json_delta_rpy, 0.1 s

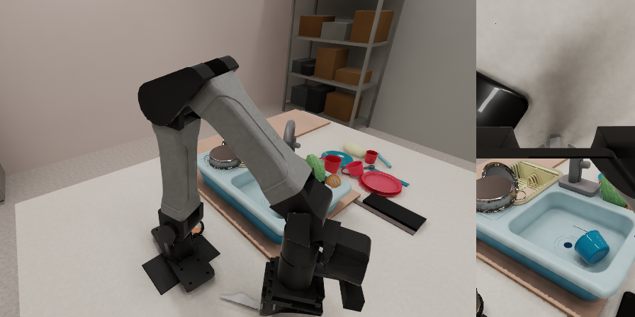R 74 -209 18, -6 -3 -100, -75 -66 6, 28. Camera -133 -405 508, 51 69 -51, 80 -59 0

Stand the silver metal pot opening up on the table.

{"arm": {"position": {"x": -0.1, "y": -0.3, "z": 0.2}}}
